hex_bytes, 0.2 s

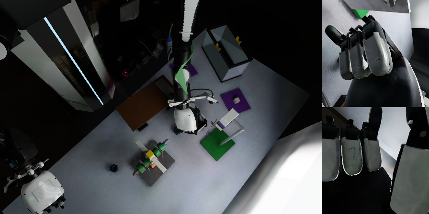R -364 728 -29, 8 99 7, -62 -1 78, 44, tips 39 102 69, 40 34 75, 23 74 8, 39 72 -5, 53 72 -17. L 150 813 263, 18 95 25, -6 27 -96, 30, tips 30 -100 72, 31 -44 74, 19 -74 9, 32 -73 -5, 47 -73 -20. Camera 857, 0 93 36, 100 0 0

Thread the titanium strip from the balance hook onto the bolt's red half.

80080080080080080078880080080080080080080080080080080080080080080083289B7AF80E9A87339E6800800800800800800800800800800800800800800800
